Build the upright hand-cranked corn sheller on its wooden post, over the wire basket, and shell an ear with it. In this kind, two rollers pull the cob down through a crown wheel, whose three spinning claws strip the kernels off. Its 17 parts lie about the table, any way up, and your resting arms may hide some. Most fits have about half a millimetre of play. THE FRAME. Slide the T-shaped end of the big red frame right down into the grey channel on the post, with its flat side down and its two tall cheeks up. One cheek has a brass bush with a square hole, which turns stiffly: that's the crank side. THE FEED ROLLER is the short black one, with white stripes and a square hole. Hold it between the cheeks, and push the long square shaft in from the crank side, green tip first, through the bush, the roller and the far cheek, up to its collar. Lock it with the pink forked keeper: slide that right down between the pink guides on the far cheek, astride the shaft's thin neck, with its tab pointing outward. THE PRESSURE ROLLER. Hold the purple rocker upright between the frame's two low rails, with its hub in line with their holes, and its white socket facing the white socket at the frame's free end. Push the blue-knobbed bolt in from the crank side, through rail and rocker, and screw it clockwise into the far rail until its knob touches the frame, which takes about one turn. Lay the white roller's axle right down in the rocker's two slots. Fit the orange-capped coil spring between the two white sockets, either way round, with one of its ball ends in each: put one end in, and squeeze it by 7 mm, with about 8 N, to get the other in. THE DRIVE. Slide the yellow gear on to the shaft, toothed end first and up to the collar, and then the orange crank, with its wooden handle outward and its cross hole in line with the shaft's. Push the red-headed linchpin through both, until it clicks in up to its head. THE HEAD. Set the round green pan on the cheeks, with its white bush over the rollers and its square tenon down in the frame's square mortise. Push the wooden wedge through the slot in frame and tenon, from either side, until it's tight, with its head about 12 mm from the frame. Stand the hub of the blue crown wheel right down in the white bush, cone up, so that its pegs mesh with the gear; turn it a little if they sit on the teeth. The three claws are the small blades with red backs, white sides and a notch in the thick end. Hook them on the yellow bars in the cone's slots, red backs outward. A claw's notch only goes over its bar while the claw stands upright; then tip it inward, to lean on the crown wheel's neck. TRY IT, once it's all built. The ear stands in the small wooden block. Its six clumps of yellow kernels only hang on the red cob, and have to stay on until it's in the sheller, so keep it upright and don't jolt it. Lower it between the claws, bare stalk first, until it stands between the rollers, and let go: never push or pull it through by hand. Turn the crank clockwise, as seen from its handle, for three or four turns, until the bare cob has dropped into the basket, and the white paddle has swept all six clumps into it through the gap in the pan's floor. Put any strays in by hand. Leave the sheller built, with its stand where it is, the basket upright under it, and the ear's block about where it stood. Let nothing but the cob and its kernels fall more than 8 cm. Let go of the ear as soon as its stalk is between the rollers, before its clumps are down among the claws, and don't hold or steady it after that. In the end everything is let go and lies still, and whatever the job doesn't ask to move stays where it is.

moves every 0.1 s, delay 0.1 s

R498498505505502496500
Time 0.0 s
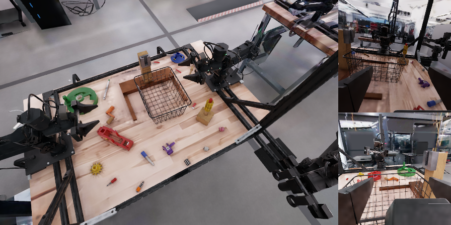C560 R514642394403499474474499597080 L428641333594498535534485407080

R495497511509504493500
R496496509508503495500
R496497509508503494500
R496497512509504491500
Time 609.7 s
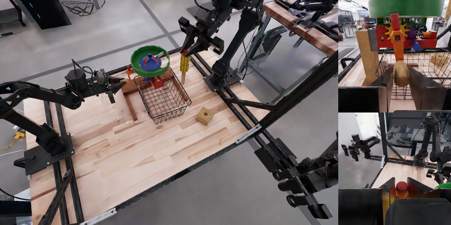C560 R509587362430539440435500576016 L448647381590509542542501409019

R454467533500520501490
R458471534500520500490
R462474535500518501490
R466478535500517501490
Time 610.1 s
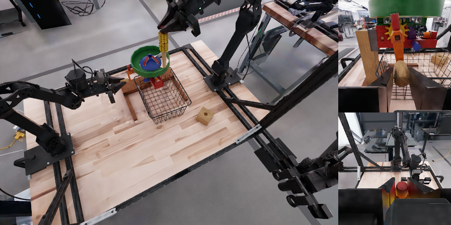C560 R491574374416538461458499591016 L448647381590509542542501409019

R471482533500515501490
R477486529500513500490
R482489525500510500490
R487493519500507500490
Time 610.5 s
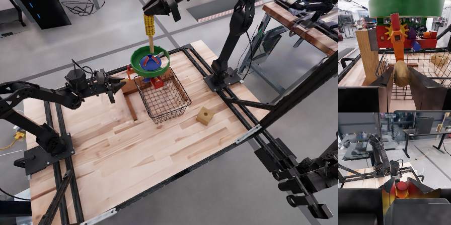C560 R480568386410538477475498597016 L448647381590509542542501409019

R493495511500504501490
R498498504
hold
hold
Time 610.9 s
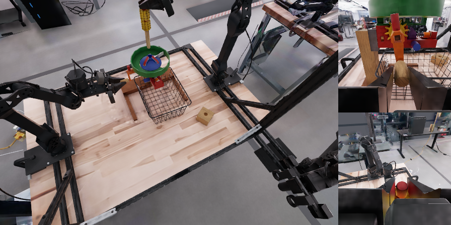C560 R476567391409537483481498598016 L448647381590509542542501409019

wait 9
R500503500
R499512500
R499519500
R499518500
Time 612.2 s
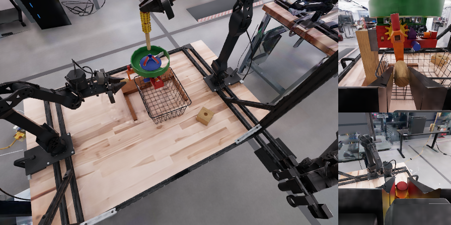C560 R476569391409538484481498598016 L448647381590509542542501409019

R500509500
hold
hold
hold
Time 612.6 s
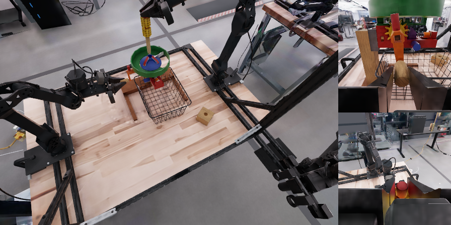C560 R476573391409537484482498598016 L448647381590509542542501409019

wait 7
R499503500
R499507500501500498490
R499511500
R500511500
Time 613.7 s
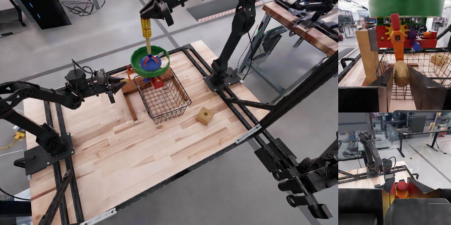C560 R476575391409538484482498598016 L448647381590509542542501409019

R500511500
R500510500
R500512500
R499514500
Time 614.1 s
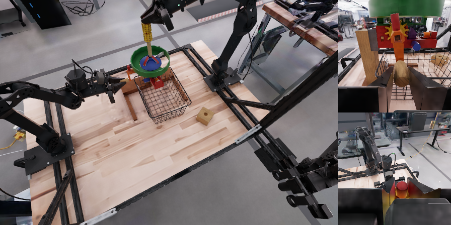C560 R476579391409539484482498598016 L448647381590509542542501409019

R500511500
R499511500
R500511500
R499511500
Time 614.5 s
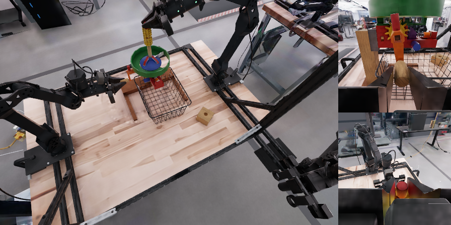C560 R476583391409539484482498598015 L448647381590509542542501409019

R500510500
R500509500
R499509500
R499508501
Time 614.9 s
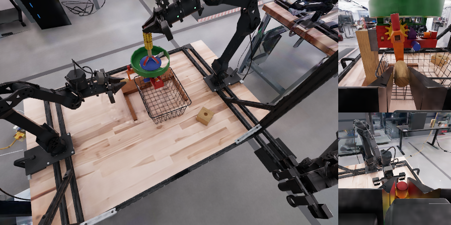C560 R476587391409539484482498598015 L448647381590509542542501409019

R499508500
R500507500
R501505500
R500506500
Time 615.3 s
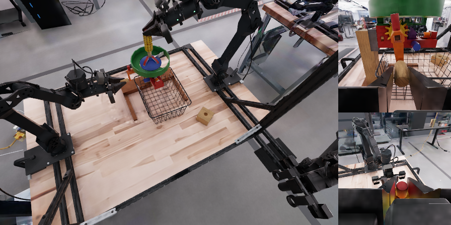C560 R476590391409539484482498598015 L448647381590509542542501409019

R500506500
R500505500
R500504500
R500504500
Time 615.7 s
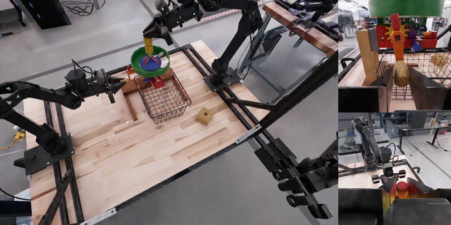C560 R476592391409539484482498598015 L448647381590509542542501409019

R500504500
R499503501
R499504501
R500505500
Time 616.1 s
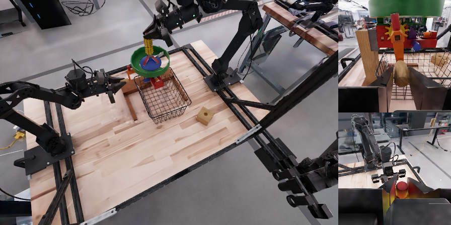C560 R476593391409539484482498598015 L448647381590509542542501409019

R500504500
R500503500
R500504500
R500504500
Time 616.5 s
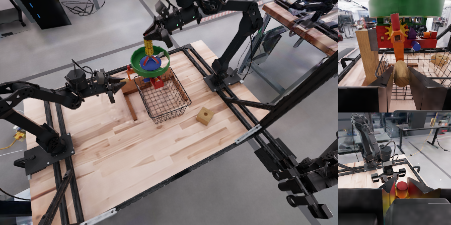C560 R476594391409539484482498598015 L448647381590509542542501409019

hold
hold
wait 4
R499501500500500500522
R500500501500500500522
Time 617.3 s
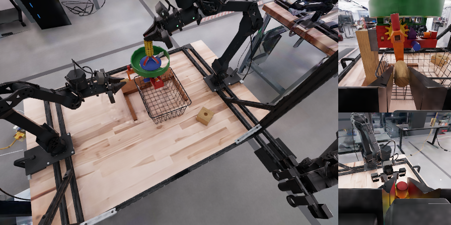C560 R476595391409539484482498598016 L448647381590509542542501409019

R500501500499500500518
hold
hold
hold
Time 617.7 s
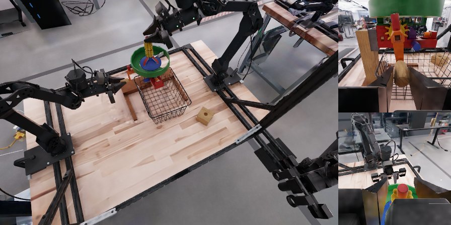C560 R476595391409539484482498598036 L448647381590509542542501409019

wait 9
R510495501
R527489504
R531487506
R518493504
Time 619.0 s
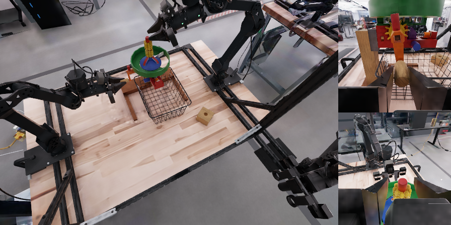C560 R482593392409539483481498598036 L448647381590509542542501409019

R504498501
hold
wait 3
R505507501502499498500
R516527504505497492500
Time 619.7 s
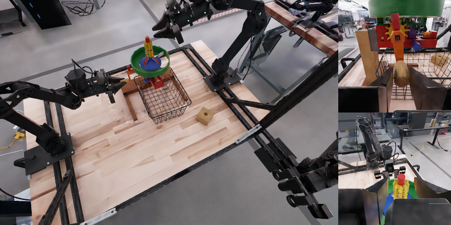C560 R485591393409539483481498598036 L448647381590509542542501409019

R532551508509493485500
R546572510511489479500
R558582510510487476500
R563584509508487476500
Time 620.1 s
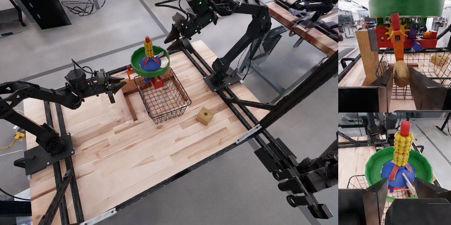C560 R500613397422559480470492595036 L448647381590509542542501409019

R561576506506488477500
R551560503503490481500
R533536501501494489500
R514514501500497496500
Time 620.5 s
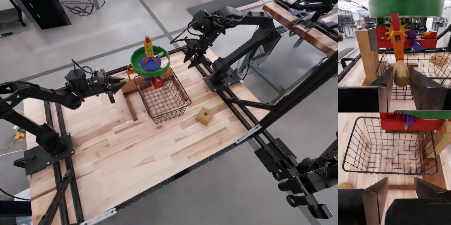C560 R523639399446580475454497589036 L448647381590509542542501409019

R503502500
hold
hold
hold
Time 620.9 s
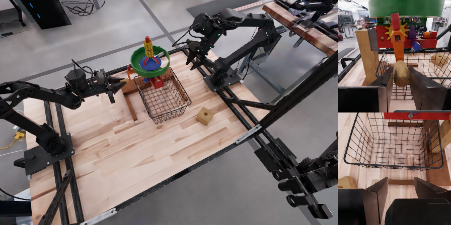C560 R525641399448581474453498588036 L448647381590509542542501409019

hold
L498501506
L496502511
L494498514
L494496513
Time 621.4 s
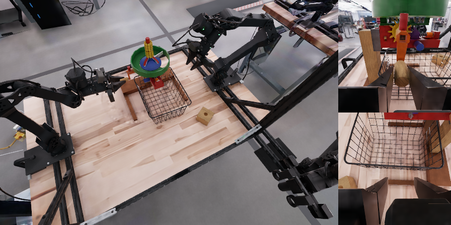C560 R525641399448581474453498588036 L447647383591509541541501409019

L494494513
L495492512
L494490511
L495490510501499500490
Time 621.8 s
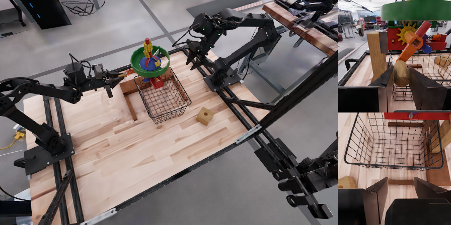C560 R525641399448581474453498588036 L445645388591509541541501409019

L496488509
L497486507
L497484506
L498484504
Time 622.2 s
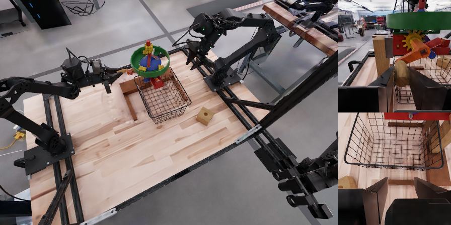C560 R525641399447581474453498588036 L443641391591509541542501409019

L499484502
L500483501
L500483499
L501483497
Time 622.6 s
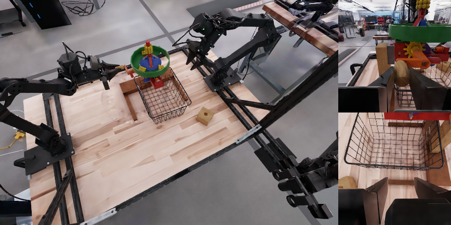C560 R525641399447581474453498588036 L443635392590509542542501409019

L502484495
L503485493
L504487492
L505487491
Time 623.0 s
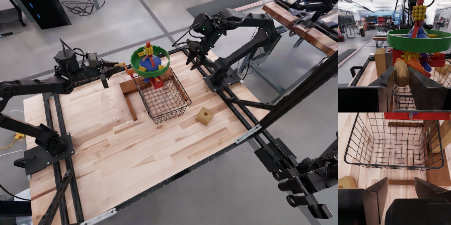C560 R525641399448581474453498588036 L444630390590509542542501409019

L506489489
L506491488
L506492488
L506495487
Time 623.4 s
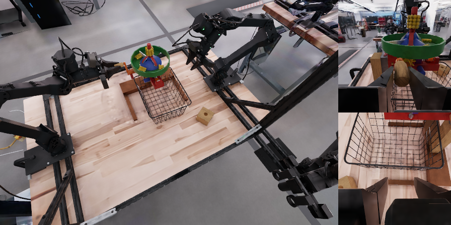C560 R525641399448581474453498588036 L445627387590509543543502410019

L507498486
L506499486
L506501487
L506503487
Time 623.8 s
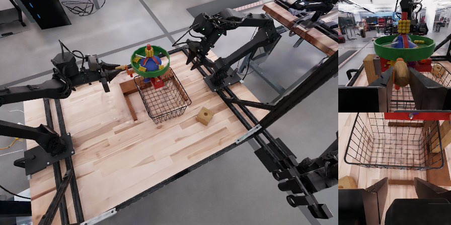C560 R525641399448581474453498588036 L448626381590509543543503410019

L506505487
L505507488
L505510490
L504510491
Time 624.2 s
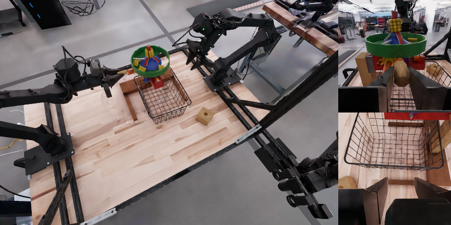C560 R525641399448581474453498588036 L450628376590509543543503410019

L503511493
L503513494
L503514495
L502515497
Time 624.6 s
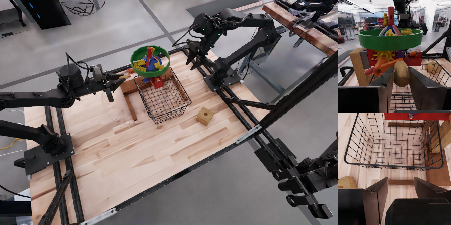C560 R525641399448581474453498588036 L452633373590508543543503410019

L500515499
L500515500
L499514502
L499514503
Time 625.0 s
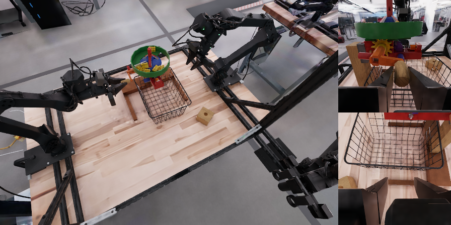C560 R525641399448581474453498588036 L452638373590508543543503410019

L497514505
L497514506
L496513508
L495511510
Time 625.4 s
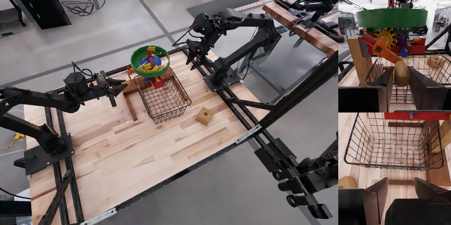C560 R525641399448581474453498588036 L451643375590508543543503410019

L497506506
L497505505
L496505507
L496505508
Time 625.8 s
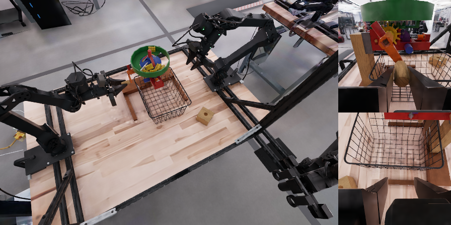C560 R525641399448581474453498588036 L450646378590508542542503409019

L498503504
L499503503
L498503504
L497502505
